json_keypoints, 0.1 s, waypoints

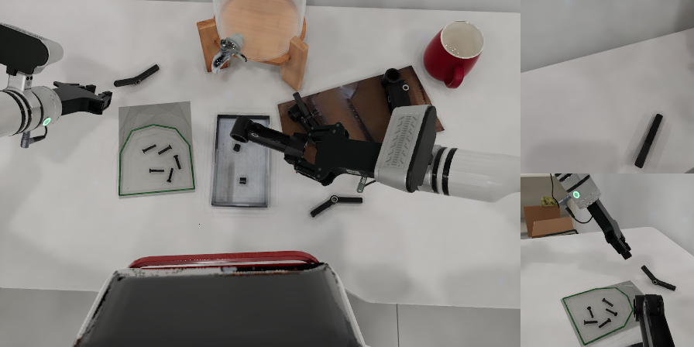R 339 -75 154, 34 77 -54, 92 -38 3, 30. L 469 260 84, 53 -23 -82, -40 -92 0, 25. Camera 105 -15 796, 29 0 -96, -1 -100 0
{"right": {"points": [298.1, -167.5, 218.7, 315.5, -65.3, 153.3, 361.6, -84.4, 154.8]}, "left": {"points": [405.1, 286.7, 182.2, 459.6, 239.0, 84.0, 477.4, 280.3, 84.1]}}

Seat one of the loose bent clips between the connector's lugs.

{"right": {"points": [299.7, -139.8, 216.8, 315.5, -40.7, 150.3, 334.9, -45.4, 150.9]}, "left": {"points": [404.7, 287.4, 182.2, 459.0, 239.1, 83.9, 477.2, 281.7, 84.0]}}
